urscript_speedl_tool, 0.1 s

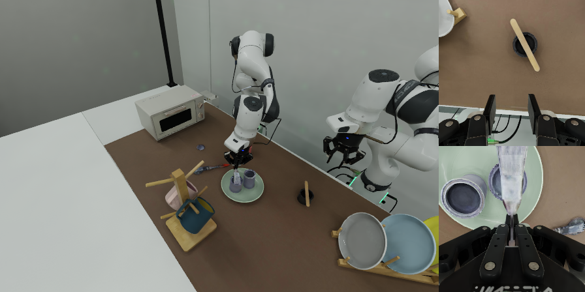R 78 684 624, -11 99 3, -99 -11 -6, 6. L 448 556 529, 0 100 0, -72 0 70, 39. Camera 787, 0 66 75, 100 0 0

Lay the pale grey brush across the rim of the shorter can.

speedl(in_tool([0.002, -0.006, 0.051, -0.27, -0.13, -0.03]), a=5) # right
rq_move(255) # right
speedl(in_tool([0.000, 0.000, 0.000, 0.00, 0.00, 0.00]), a=5) # left
rq_move(138) # left
